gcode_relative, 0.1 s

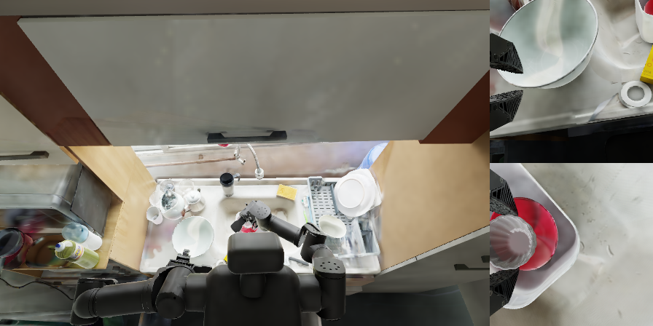R 423 12 83, 8 7 -99, 70 71 11, 64. L 191 307 258, 40 13 -91, -91 22 -36, 23. Camera -87 10 1509, 54 1 -84, 0 -100 -1

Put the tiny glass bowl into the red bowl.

T1 G91 G1 X0.9 Y-0.7 Z-1.6 A0.0 B0.0 C0.0 S57.3
T2 G91 G1 X0.0 Y0.0 Z0.0 A0.0 B0.0 C0.0 S23.8
